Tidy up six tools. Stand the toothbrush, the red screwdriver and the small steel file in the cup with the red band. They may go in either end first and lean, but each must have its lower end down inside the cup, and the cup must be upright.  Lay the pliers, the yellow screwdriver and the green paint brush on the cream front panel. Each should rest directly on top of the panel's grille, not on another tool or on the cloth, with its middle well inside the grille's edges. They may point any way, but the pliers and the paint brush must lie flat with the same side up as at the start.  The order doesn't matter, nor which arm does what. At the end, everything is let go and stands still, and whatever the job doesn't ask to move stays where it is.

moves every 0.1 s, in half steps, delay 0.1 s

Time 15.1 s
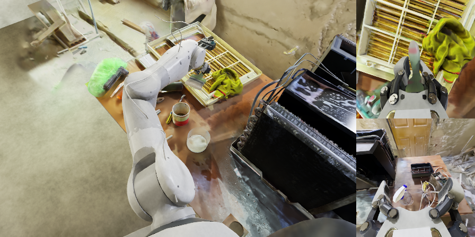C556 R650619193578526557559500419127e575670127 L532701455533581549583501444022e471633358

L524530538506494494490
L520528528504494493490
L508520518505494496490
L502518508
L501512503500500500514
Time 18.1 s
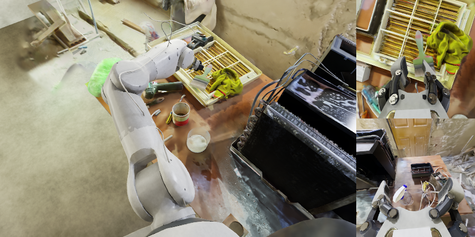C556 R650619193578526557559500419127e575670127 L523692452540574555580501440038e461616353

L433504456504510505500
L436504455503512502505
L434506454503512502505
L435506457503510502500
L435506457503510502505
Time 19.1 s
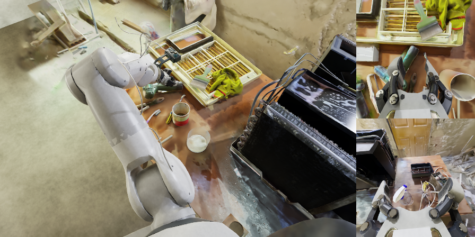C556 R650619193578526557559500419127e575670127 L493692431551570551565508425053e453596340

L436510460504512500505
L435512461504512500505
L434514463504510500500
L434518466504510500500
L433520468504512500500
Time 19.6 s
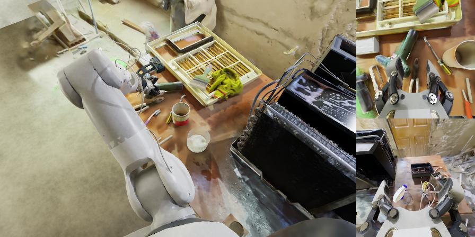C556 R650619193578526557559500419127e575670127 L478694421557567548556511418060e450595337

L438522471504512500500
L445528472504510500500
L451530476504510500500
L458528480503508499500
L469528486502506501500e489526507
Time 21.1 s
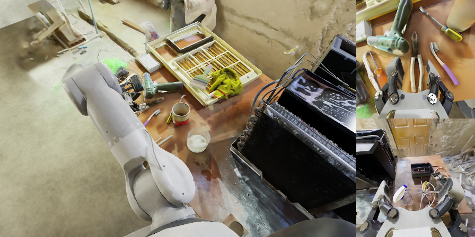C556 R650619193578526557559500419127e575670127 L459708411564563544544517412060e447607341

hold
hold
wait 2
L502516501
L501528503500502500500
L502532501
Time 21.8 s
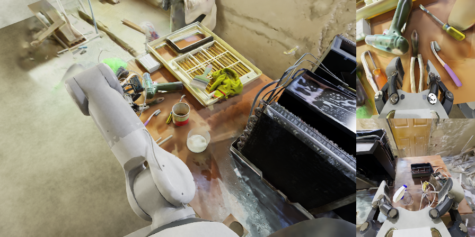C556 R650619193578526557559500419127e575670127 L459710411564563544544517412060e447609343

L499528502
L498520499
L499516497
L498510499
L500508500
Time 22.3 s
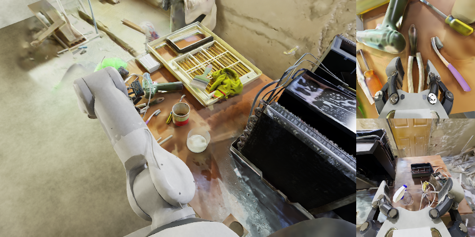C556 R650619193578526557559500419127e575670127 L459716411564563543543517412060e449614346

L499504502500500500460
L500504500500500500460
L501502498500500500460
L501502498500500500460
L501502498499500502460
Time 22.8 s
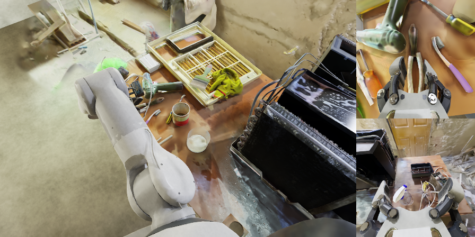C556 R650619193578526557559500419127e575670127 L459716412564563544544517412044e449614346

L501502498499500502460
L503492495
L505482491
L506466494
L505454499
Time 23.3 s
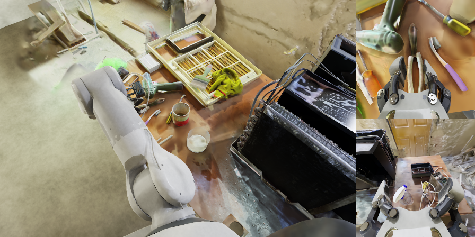C556 R650619193578526557559500419127e575670127 L460715410564564543543516411044e448612344

L503454502
L502460501
L502476501
L501488503
L501494503
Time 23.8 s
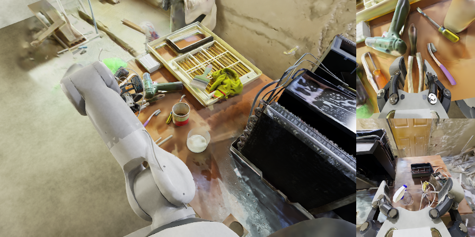C556 R650619193578526557559500419127e575670127 L460707410564564543543517411044e446605340

L500494504
L501494503
L501496503
L499496502
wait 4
L516480509500496500490
L529458517500490500490
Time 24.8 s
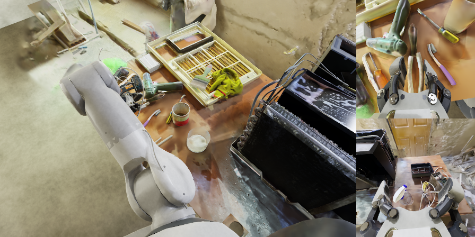C556 R650619193578526557559500419127e575670127 L461706410563564544544517412044e446604340

L548450528501486498490
L556458531498484499490
L562464529498484499490
L559470535500482500490
L560476540500482500490
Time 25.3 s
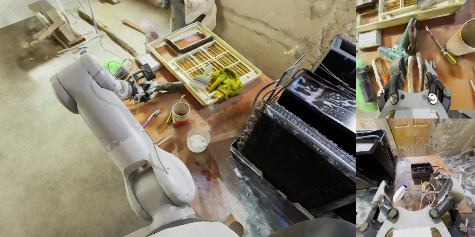C556 R650619193578526557559500419127e575670127 L471697418555565552557517419044e447595335

L561478543500482500490
L541484529500490500490
L539490532501490498490
L539496548500482500490
L555494556501482498490
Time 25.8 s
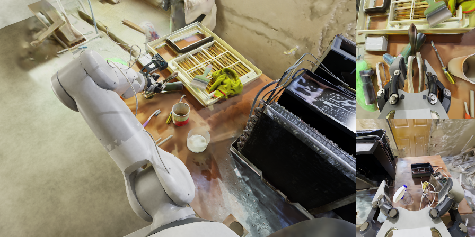C556 R650619193578526557559500419127e575670127 L482693428546566560569517429044e449594335

L540494538501488498490
L535498539501488498490
L536504554500482500490
L548504561501482498490
L536500542502490497490
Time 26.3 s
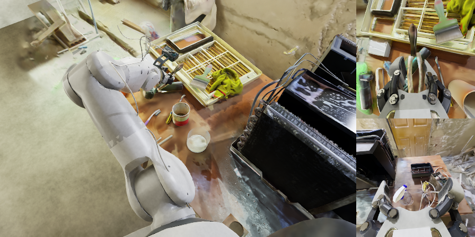C556 R650619193578526557559500419127e575670127 L491693440535566566579517441044e451599341

L532500544502488497490
L532506556501482498490
L546506564501482498490
L533502543501488498490
L530502543502488497490
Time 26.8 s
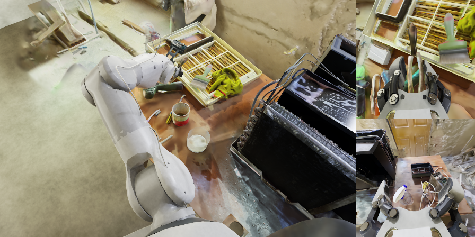C556 R650619193578526557559500419127e575670127 L499695453527565571586517452044e456610348

L529508557503484499490
L542512562502482497490
L542514562502482497490
L540516563502482497490
L531512546502486497490
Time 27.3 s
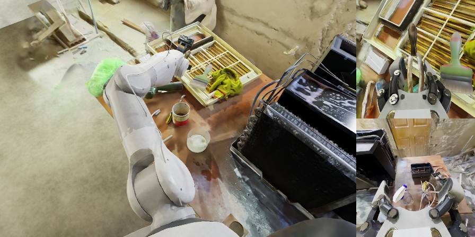C556 R650619193578526557559500419127e575670127 L506698467516564575592518465044e464624355

L528516540502486497490
L525524547501484498490
L527532537500488496490
L521532527500492496490
L506524517
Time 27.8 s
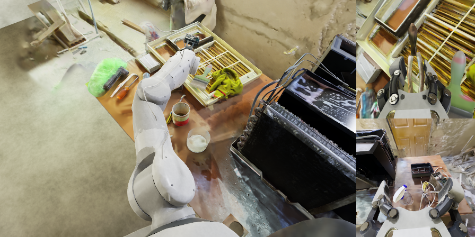C556 R650619193578526557559500419127e575670127 L513705477508564577595517476044e478640358

L502520508
L501510503500498500514
L502504501500498500512
L503500499500500500509
L504504498
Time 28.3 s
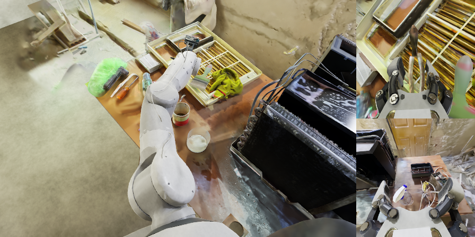C556 R650619193578526557559500419127e575670127 L513707479507563577596517478054e484644358

L504504498
L501504498
hold
L501490498
L502476497
L499460495
L497454489
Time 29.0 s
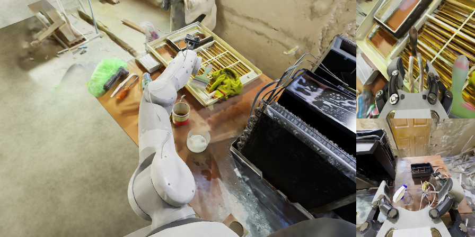C556 R650619193578526557559500419127e575670127 L513705478507564577596517478055e482642359

L498458487
L499466486
L501482491
L499494497
L501500498
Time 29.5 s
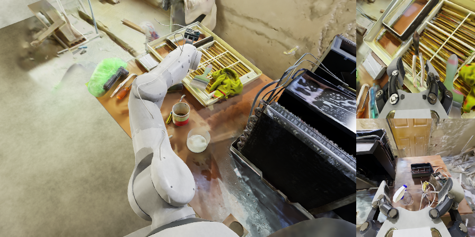C556 R650619193578526557559500419127e575670127 L513697476507563577596517478055e475635358

hold
hold
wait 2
L487492478
L476484458498502499500
L465490445
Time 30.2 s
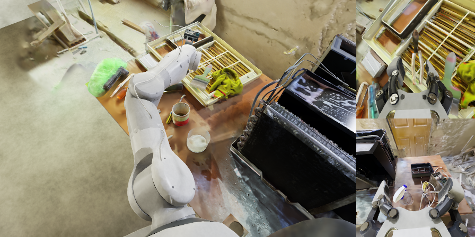C556 R650619193578526557559500419127e575670127 L512696473508564577596515478055e471632357

L465502438496504502500
L468508440494504503500
L467506441496504502492
L464506439497504501492
L460510434495504501495
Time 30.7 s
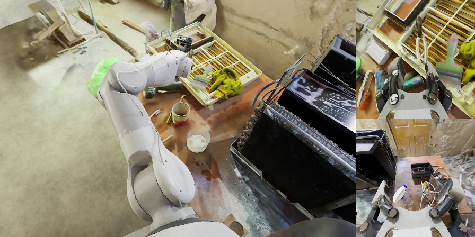C556 R650619193578526557559500419127e575670127 L504694458510565575596514475050e459617352

L476508458
L476508458
L472508444498502499500
L461508435496502500500
L478506459
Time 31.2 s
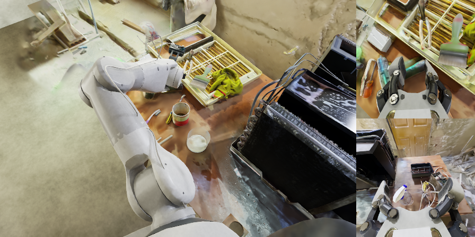C556 R650619193578526557559500419127e575670127 L496696445511567573595513473047e453607346

L478506459497502501492
L471508446496504500492
L461510435496502500495
L478506459
L480508456496502500500
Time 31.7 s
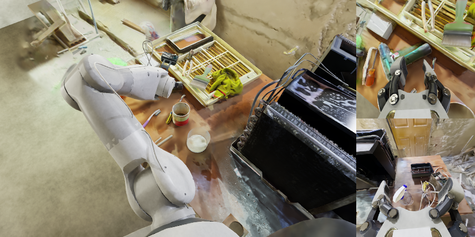C556 R650619193578526557559500419127e575670127 L489697433512569571595512471040e448600339

L474506445
L464508435496502500500
L479508457
L480506458497502498492
L478506443497504498492
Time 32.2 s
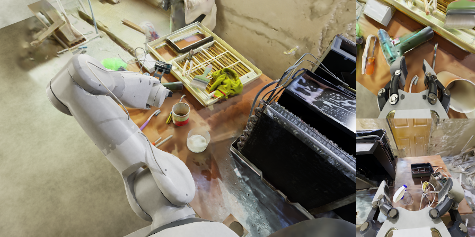C556 R650619193578526557559500419127e575670127 L483699421514571569595510469038e445595332

L469510431496502500500
L481506457
L488506453496502500500
L490506438495504497500
L485510426493502496500
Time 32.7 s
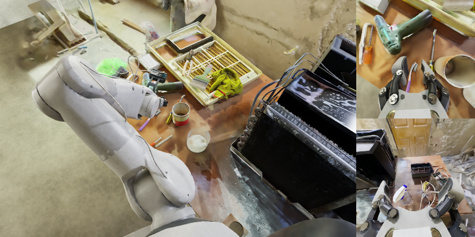C556 R650619193578526557559500419127e575670127 L479700407517573566594508467032e443590326

L508510435493502496500
L529508447493502496500
L536506459494504494500
L528510472496502495500
L522516483
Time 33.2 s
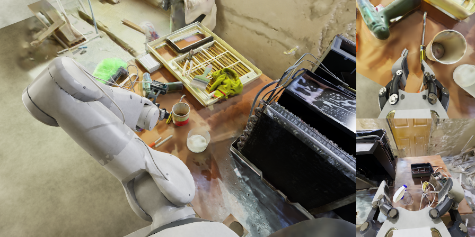C556 R650619193578526557559500419127e575670127 L482702394521576562594503465032e442587322

L519518488497502498500
L517516487
L511512493
L508512495
L505514496
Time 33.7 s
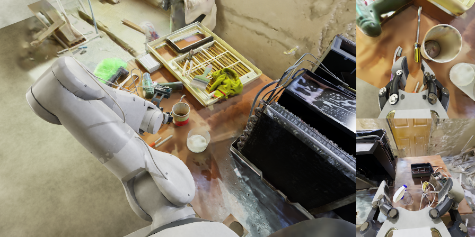C556 R650619193578526557559500419127e575670127 L486705391522577560593502464032e442589324

L504514498
L503514499
L502512501
L500510500
L500506500
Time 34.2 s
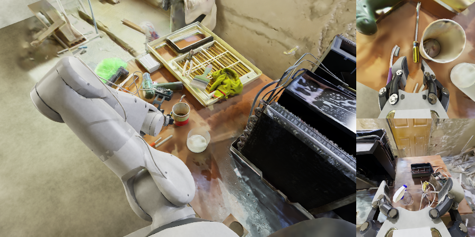C556 R650619193578526557559500419127e575670127 L486708391522577560593501464032e442591326

hold
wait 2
L500514500499498497500
L500526500
L500530500
L500526500
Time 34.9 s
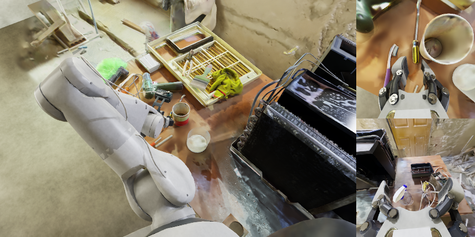C556 R650619193578526557559500419127e575670127 L486712391523576560594500465032e442593329

L498520499
L498516499
L500510500
L500508500
L500504500500498500467
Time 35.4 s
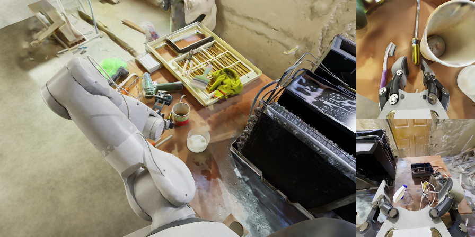C556 R650619193578526557559500419127e575670127 L486716391523577560594500465032e443596332

L500502500500498500467
L500500500500500500481
L501500498500500500482
L501500498500500500482
L500500500500500500482
L492500493
L484500484
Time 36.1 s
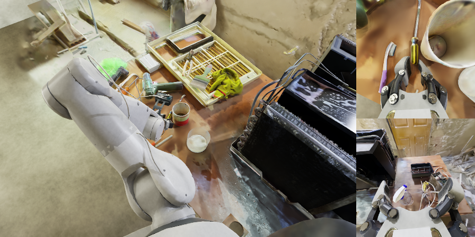C556 R650619193578526557559500419127e575670127 L486716391522576561594500466018e443597332

L474502478
L469502475
L471500478
L478502482
L487502490499500502515
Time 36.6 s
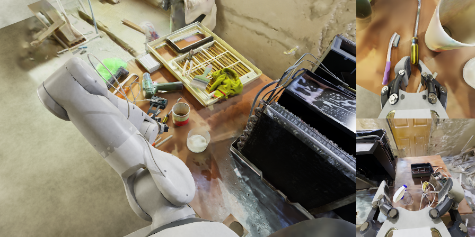C556 R650619193578526557559500419127e575670127 L481716386522576561594500465018e443594330

L494500494499500502515
L498500496500500500512
hold
hold
hold
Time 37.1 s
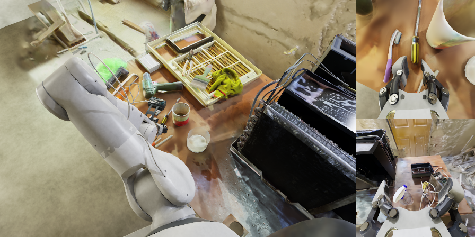C556 R650619193578526557559500419127e575670127 L480716385522576561594500465031e442594329

hold
L501486503
L501470505502500501500
L507464516510500503500
L513466522516500505500
L514478515512502503500
L512488512506502501500
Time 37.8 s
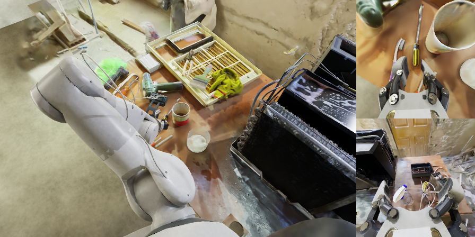C556 R650619193578526557559500419127e575670127 L481710388520573565594505466031e442591327

L507494511506500501500
L507496509
L505500503
hold
hold
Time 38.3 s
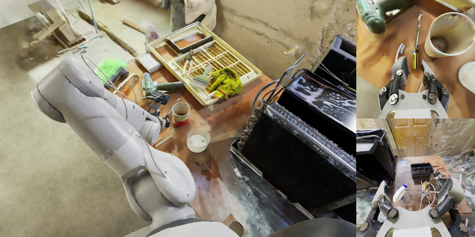C556 R650619193578526557559500419127e575670127 L482708390520571568594507466031e442592327

hold
L503514502500502500505
L502526504500504500505
L500530504
L498526503
L499518502
L497514501
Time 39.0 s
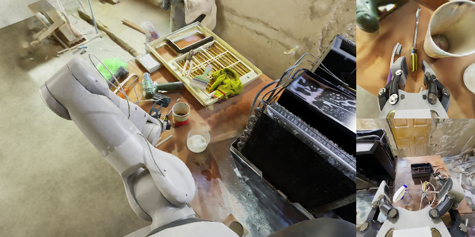C556 R650619193578526557559500419127e575670127 L483714390521571568593507464036e443596331

L497510501
L497508501
L497504501502500501463
L497502501502500501463
L499502502500500500477
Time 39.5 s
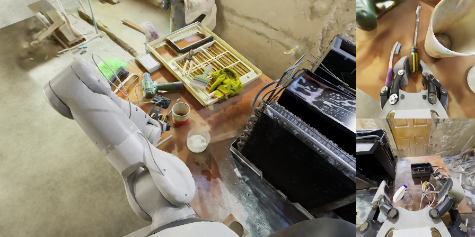C556 R650619193578526557559500419127e575670127 L483715391521570568593507464021e443598333

L500502500499500502481
L498502499499500502481
L498502499500500500481
L500490500
L500480500
